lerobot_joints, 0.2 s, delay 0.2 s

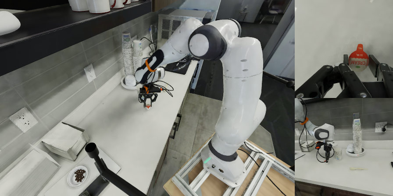R joints 0 23 2 -122 11 134 29, 516 47 40, -21 15 -97, 56 83 0, 35. Camera -32 501 758, 57 -47 -67, -63 -78 0
{"j1.pos": -0.1, "j2.pos": 23.3, "j3.pos": 2.1, "j4.pos": -122.2, "j5.pos": 11.1, "j6.pos": 133.9, "j7.pos": 29.1, "grip.pos": 42}

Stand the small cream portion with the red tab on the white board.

{"j1.pos": 0.1, "j2.pos": 20.0, "j3.pos": 1.8, "j4.pos": -121.5, "j5.pos": 10.5, "j6.pos": 129.6, "j7.pos": 30.0, "grip.pos": 42}
